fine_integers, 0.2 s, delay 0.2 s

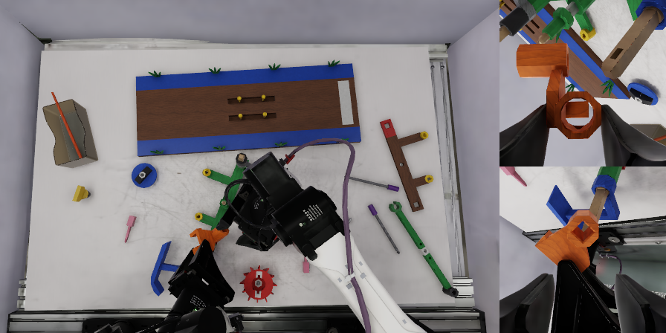R 267 21 206, -9 45 -89, -58 -75 -32, 47. L 220 87 173, 56 -30 -77, -49 64 -59, 35. Camera 310 -6 841, 13 -1 -99, 0 -100 1
26687,2092,20579,-25857,8036,3204,4681,21952,8709,17293,-9394,24294,-7002,3488

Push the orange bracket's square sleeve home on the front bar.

27222,3841,18064,-25699,8034,2874,4826,21953,8708,17294,-9394,24294,-7003,0
